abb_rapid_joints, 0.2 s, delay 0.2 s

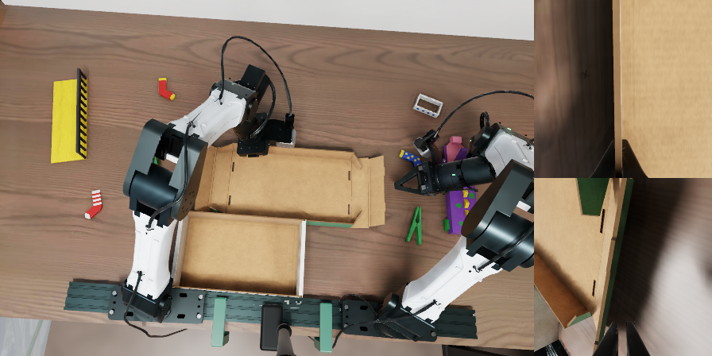R joints -25 119 76 -73 -40 -48, 295 -274 62, -3 73 -69, 19 -67 -72, 5. L joints -22 127 89 -48 18 68, 378 45 23, -5 -32 -95, -100 1 5, 3. Camera 10 23 925, 31 1 -95, 6 -100 1
T_ROB_R: MoveAbsJ [-25.1,119.2,75.8,-73.3,-39.7,-47.8], vmax, fine, tool0;
T_ROB_R: g_MoveTo 5.3;
T_ROB_L: MoveAbsJ [-22.4,127.4,89.4,-48.3,18.4,68.2], vmax, fine, tool0;
T_ROB_L: g_MoveTo 2.6;

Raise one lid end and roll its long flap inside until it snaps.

T_ROB_R: MoveAbsJ [-25.7,121.4,72.2,-69.7,-42.6,-40.7], vmax, fine, tool0;
T_ROB_R: g_MoveTo 4.6;
T_ROB_L: MoveAbsJ [-22.5,129.8,88.5,-50.1,18.8,68.1], vmax, fine, tool0;
T_ROB_L: g_MoveTo 0.0;
